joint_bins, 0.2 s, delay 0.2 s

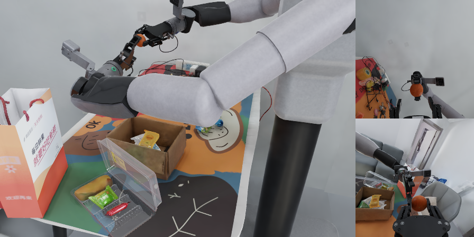R joints 49 57 -62 -86 49 -21 40, 506 -79 311, 34 94 -8, 88 -28 38, 36. L joints -55 25 60 -51 -89 50 -65, 507 -25 294, -5 -99 13, -40 14 91, 70. Camera 117 814 570, 25 -83 -50, -96 -28 0

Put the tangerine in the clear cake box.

128 128 128 128 128 128 128 104 128 128 125 127 130 129 129 255
